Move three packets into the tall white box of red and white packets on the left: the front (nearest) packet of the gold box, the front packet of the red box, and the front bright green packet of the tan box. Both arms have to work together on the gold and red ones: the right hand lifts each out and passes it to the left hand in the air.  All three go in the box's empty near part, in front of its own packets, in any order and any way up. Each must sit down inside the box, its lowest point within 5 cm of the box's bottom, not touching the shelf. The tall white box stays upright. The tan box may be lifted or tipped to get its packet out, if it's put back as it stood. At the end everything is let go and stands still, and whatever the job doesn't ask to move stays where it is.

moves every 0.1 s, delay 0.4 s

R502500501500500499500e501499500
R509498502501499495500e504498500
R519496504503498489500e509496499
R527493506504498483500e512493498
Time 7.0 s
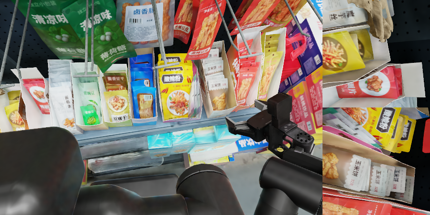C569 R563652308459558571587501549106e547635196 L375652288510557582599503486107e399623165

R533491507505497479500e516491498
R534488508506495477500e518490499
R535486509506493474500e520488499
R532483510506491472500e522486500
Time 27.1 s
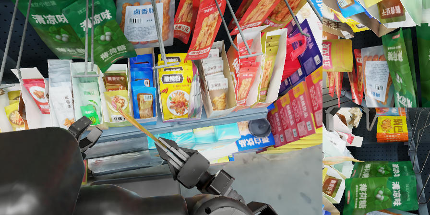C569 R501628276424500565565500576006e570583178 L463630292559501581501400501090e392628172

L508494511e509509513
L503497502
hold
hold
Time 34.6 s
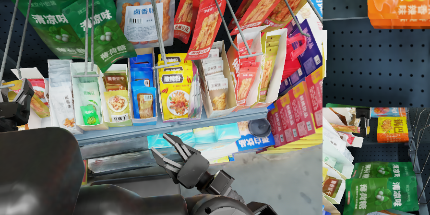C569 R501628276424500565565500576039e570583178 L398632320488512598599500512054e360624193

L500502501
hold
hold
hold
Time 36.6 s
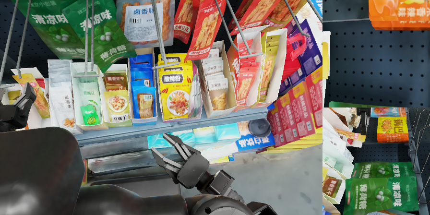C569 R501628276424500565565500576039e570583178 L398630315488514598599500512075e359621190

L501497495e493491501
L500497495e492491502
L501498495
L501499495
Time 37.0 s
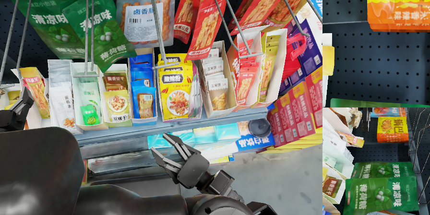C569 R501628276424500565565500576039e570583178 L399629312488515598599500512075e358617187

L501499497
hold
Le496497503
Le496497503
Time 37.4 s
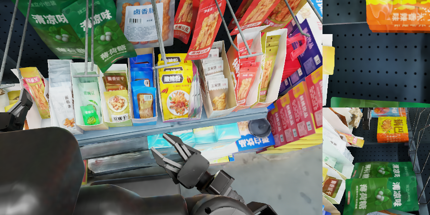C569 R501628276424500565565500576039e570583178 L399628311488515598599500512075e356615187

hold
hold
hold
R499500501502499499500e500503500
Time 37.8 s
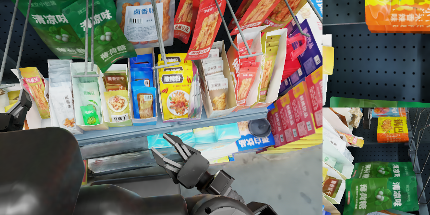C569 R501628276424500565565500576039e570583178 L399628310488514598599500512075e356614187

R498501502506495494500e499510501
R497503505512491488500e497519501
R500506511517489482500e496530503
R504511517520488477500e495537507
R512516525522488471500e494544511
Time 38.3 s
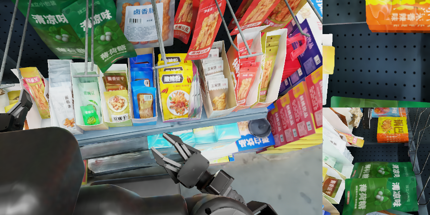C569 R500628276422500562562495578039e570587179 L399628310488514598599500512075e356614187

R524520534522490466500e492548515
R538520545521495464500e491550521
R553517554519501462500e490550526
R567510560516506462500e490549531
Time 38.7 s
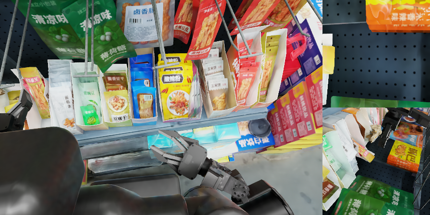C569 R501633281413512547538456582039e568599182 L399628310488514598599500512075e355614187

R578500560513512465500e489546536
R585490556510516469500e489542539
R587483547508519474500e489537541
R583478537506521480500e490531539
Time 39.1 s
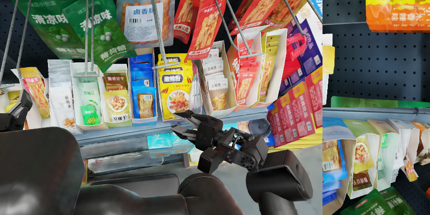C569 R520643301427545552501425566039e563618191 L399628310488514598599500512075e355614187

R574478525504521486500e491524536
R561480516503518490500e492518531
R545485508502513494500e494513524
R526490504501508497500e496507515
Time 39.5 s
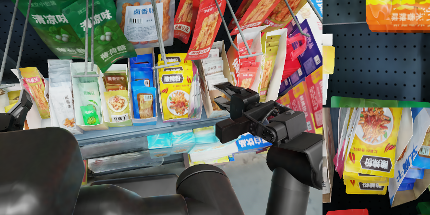C569 R550640319460560569486421560039e559632204 L399628310488514598599500512075e355614187

R511496502501504499500e498503506
R503498501
hold
hold
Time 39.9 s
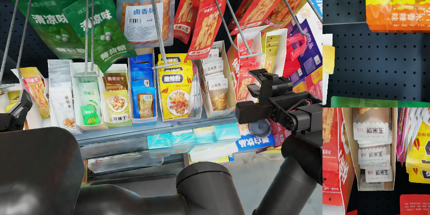C569 R572634325485562577488421561039e556639215 L399628310488514598599500512075e355614187

hold
R501503505497501500491 L503500498501502497515
R501506510495502500491 L507500495501504494515
R498505514495502499493 L509501494500504493510
R498506514495502499500 L509500494500504492500
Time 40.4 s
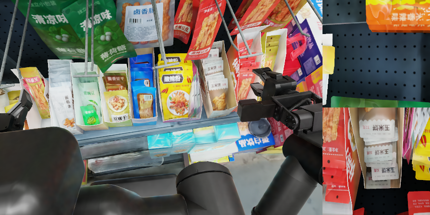C569 R574633326486561578490421560039e556640217 L399628310488514598599500512075e355614186

R497503510497500499500 L505500496500502495500
R498503509496500500500e509496507 L505501495500502496500e496494500
R499505511495502500500e510496509 L507500495501503494500e496493500
R499506512495501499500 L508502495500504494500
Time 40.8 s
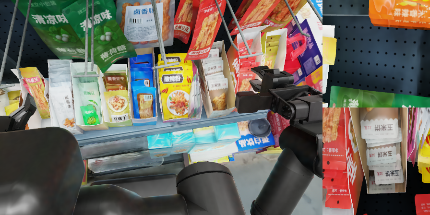C569 R574636330490567574491426566029e558640220 L403627308496513599599489506090e356612185

R498505510495501499500 L507502495500504494500
R499504509496501499500 L507501495500503495500
R498502507 L504501497500502497500
R500503503 L505500497500502496500
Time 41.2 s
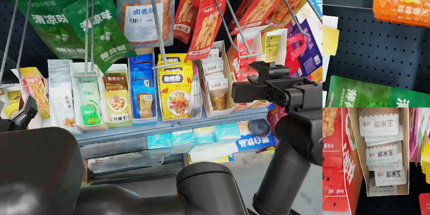C569 R574637334492571570492429570029e560639223 L405628307500513599599483503090e355611184

R500504500 L506500496500502495500
R500504499 L506500496501503495500e496496503
R500505498 L505501497501502496500e495495504
R500505498 L505502497500502497500
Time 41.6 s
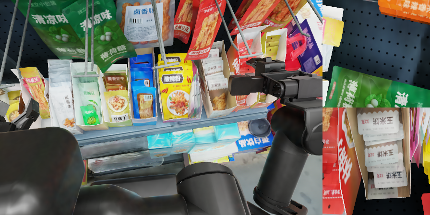C569 R573639337493574567492432573029e562638227 L408628305505512599597476498090e355609183

R500505498 L505499497500502497500
R501504499e503497496 L505499497500502497500
R501504499e503497496 L505500498500502497500
R500504498 L504500498500502497500
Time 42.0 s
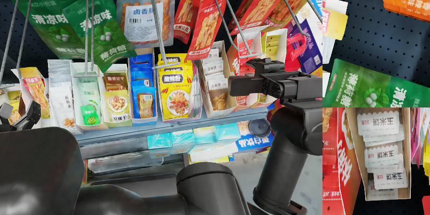C569 R573640336493573568492432573029e562638226 L410628304508511599595470495090e354608183

R500503498 L503500498500502497500
R500502499 L502500499
R500502499 L503500499
R500503499 L504499498500501498500e495498505
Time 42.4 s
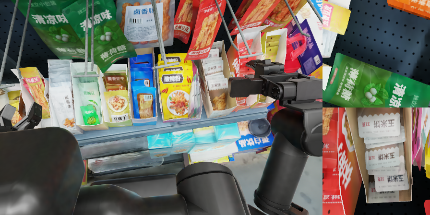C569 R574641336493573568492432573029e562638225 L412628303512510599594466492090e354608183

R500504499 L504499498500502497500e495497506
R500503499 L504500498500502497500
R500503498 L504500498
R500503498 L504500498500501498500
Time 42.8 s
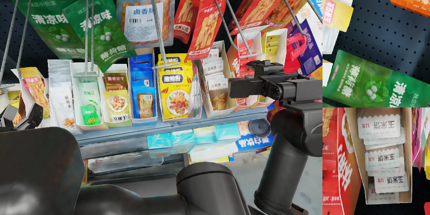C569 R574641336493574567492432573029e562638225 L413628302513510599592463491090e354608183

R500503498 L503499499500502497500
R500503499
R501503499
R501502499
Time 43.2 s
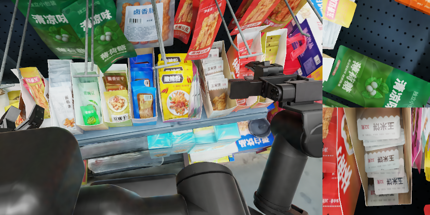C569 R573642336493573568492432573029e562638224 L415628302516509598591460489090e353607184

R501502499
R501502499
R501502499
R500502499
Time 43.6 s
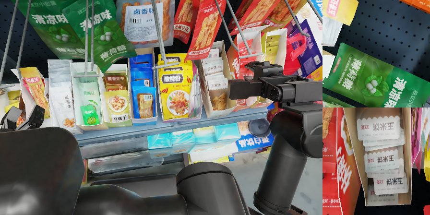C569 R573642335493573568492432573030e562638224 L415628301517509598590458488090e353607184

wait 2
R501500494498501500500 L506500497500501497500
R501498489497501500500 L511500495499503493500
R501496487497500500500 L512500494499504491500
R500496487497500500500 L511500495498504491500
R501496487497500500500 L511501495497503491500
R500496487497500500500 L513499495498503491500
R500497486497500500500e507492487 L513499495498503491500
